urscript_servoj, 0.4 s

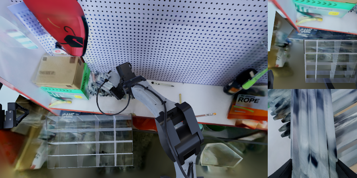R joints 26 124 94 -26 -19 -21, 459 56 67, 32 53 -79, 80 -59 -7, 49. L joints 34 84 103 -87 15 31, 266 358 297, 45 -1 -89, 0 -100 1, 98. Camera 108 -30 706, 48 -2 -88, -5 -100 0
servoj([0.4520, 2.1719, 1.6404, -0.4618, -0.3393, -0.3589]) # right
rq_move(127) # right
servoj([0.6004, 1.4628, 1.8040, -1.5249, 0.2665, 0.5426]) # left
rq_move(0) # left

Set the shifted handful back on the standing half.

servoj([0.5813, 2.1010, 1.6358, -0.3964, 0.0183, 0.0250]) # right
rq_move(233) # right
